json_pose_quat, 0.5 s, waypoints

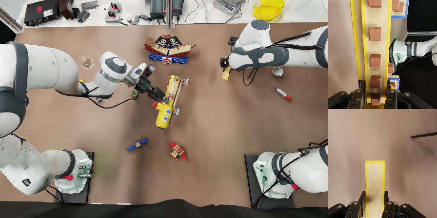R 542 -340 89, 3 3 -100, -26 -97 -4, 32. L 299 26 194, -45 -79 -42, -21 -37 91, 32. Camera 10 0 946, 31 4 -95, 1 -100 -4
{"right": {"position": [0.542, -0.340, 0.089], "rotation": [0.018, -0.991, 0.131, -0.011], "gripper": 0.032}, "left": {"position": [0.299, 0.026, 0.194], "rotation": [0.519, 0.815, -0.217, -0.136], "gripper": 0.032}}

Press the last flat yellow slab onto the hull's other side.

{"right": {"position": [0.418, -0.283, 0.204], "rotation": [0.094, -0.986, 0.133, -0.045], "gripper": 0.000}, "left": {"gripper": 0.000}}
